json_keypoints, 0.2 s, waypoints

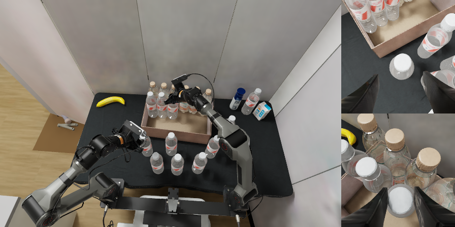R 464 28 224, 53 40 -75, 59 -81 -2, 32. L 193 183 256, 51 -33 -79, -55 -84 0, 61. Camera -163 2 1057, 53 4 -85, 6 -100 0
{"right": {"points": [401.0, -20.0, 313.3, 448.8, 49.5, 224.2, 479.4, 7.5, 223.0]}, "left": {"points": [131.4, 223.2, 350.6, 171.0, 149.2, 255.8, 215.2, 216.9, 255.9]}}

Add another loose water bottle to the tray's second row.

{"right": {"points": [401.5, -14.4, 314.7, 458.0, 40.6, 223.7, 469.8, 24.4, 223.5]}, "left": {"points": [130.8, 223.2, 350.3, 170.5, 149.0, 255.5, 215.2, 217.5, 255.8]}}
